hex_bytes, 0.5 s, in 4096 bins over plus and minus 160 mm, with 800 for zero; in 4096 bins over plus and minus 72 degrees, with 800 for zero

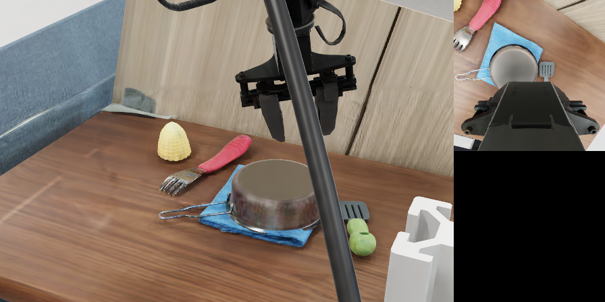R 65 273 571, 15 98 12, 99 -15 3, 31. Camera 377, 0 47 88, 100 0 0

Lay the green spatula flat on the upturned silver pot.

6AE93C8745ADB068421AA
